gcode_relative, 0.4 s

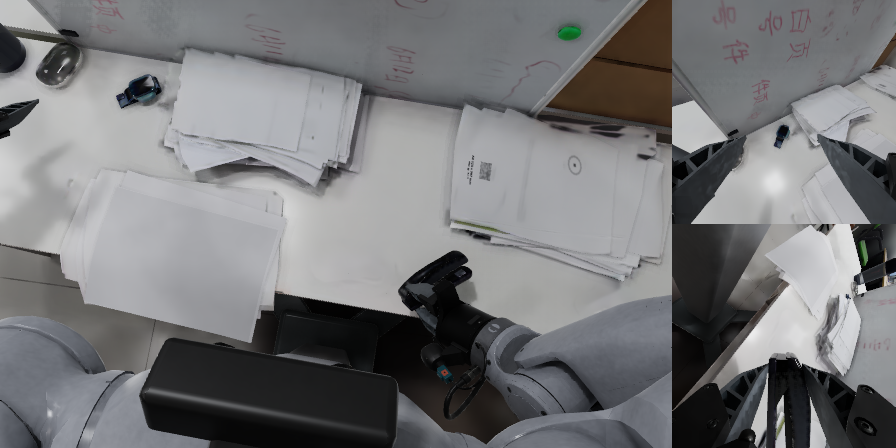R 162 -131 124, 35 58 -73, 62 44 65, 36. L 348 485 231, 68 -43 -59, -53 -85 1, 83. Camera 106 -20 899, 19 3 -98, 17 -98 0

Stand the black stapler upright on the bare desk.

T1 G91 G1 X-18.8 Y-107.8 Z-3.4 A12.0 B-16.5 C3.2 S24.2
